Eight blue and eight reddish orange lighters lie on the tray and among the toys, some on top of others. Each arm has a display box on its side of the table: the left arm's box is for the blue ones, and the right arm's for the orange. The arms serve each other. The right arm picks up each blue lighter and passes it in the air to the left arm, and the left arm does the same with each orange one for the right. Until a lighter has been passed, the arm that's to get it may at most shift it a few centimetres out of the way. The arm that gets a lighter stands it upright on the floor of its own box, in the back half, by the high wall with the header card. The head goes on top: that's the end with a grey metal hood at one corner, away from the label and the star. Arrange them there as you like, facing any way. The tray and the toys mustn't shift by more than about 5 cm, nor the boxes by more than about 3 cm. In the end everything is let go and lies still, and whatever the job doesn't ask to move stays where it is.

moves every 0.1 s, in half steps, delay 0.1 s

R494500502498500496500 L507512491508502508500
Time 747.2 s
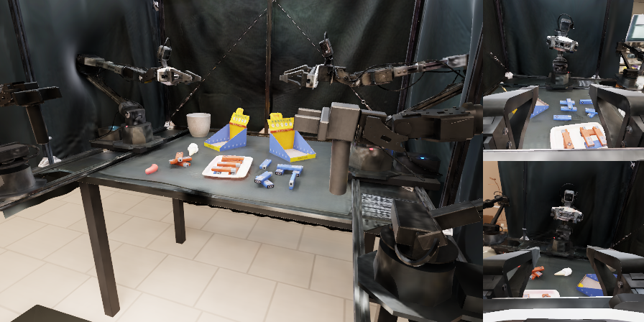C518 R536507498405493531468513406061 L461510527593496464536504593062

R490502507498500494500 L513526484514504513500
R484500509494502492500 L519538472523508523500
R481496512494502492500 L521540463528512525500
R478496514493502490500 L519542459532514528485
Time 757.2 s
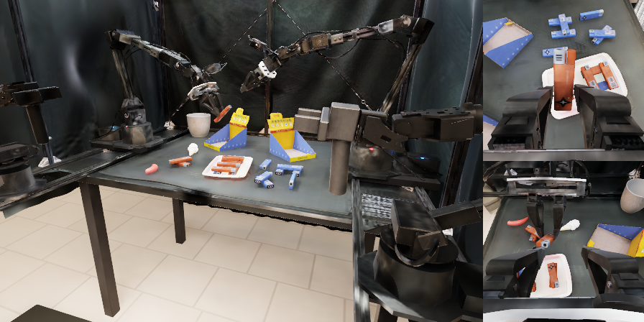C518 R504520512422557528466499406047 L485541511564571471545495589024

R494502502 L527458523485484485490
R494502502 L523464518487488486490
R494502502 L518468516491490489490
R496500502 L515470515492492491490
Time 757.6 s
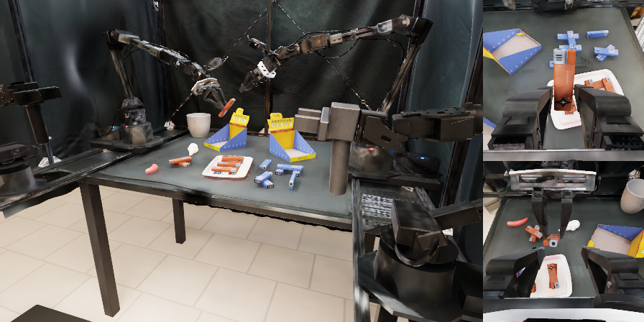C518 R503520513422557528466499406047 L489536513571564471537501593024

R496500502 L513472516492492491490
R496502502 L513474516493492490490
R496500502 L512474512493494490490
R496502502 L512476512494494492490
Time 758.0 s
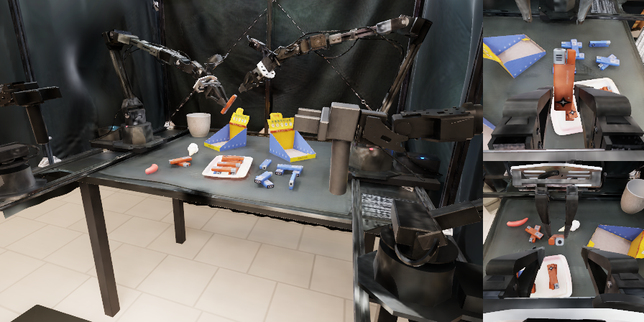C518 R503520513422557528466499406047 L490533515575560472533503594024

L509478511495494493490
L508482509496496495490
L506484508
L505484507
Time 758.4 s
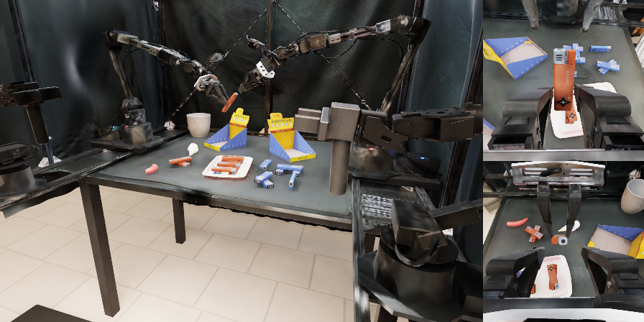C518 R503520513423557528466499406047 L491532515576559472532505595024

L505486507
L504486505
L504486505
L504490505
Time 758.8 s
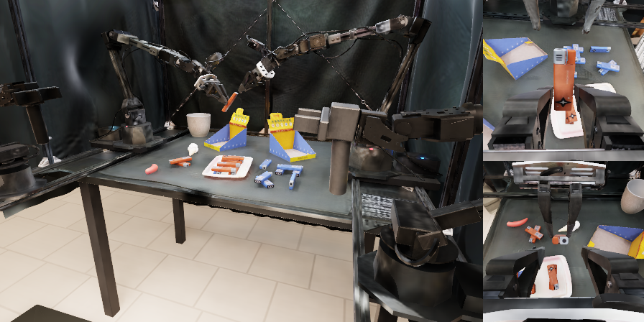C518 R502520513423557528466499406047 L491532516576559472531505595024

L504492505
L503496501
L502496499
L501496497
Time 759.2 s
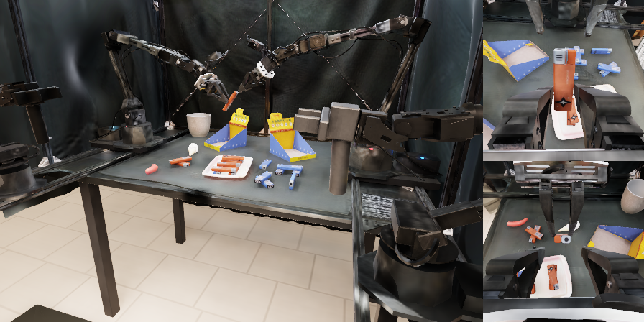C518 R502520513423557528466499406047 L491531516577557472531504595024

L501496497
L501496497
L501496497
L502496499
L501496497
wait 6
L528482490
L557460480499500498490
L547474484
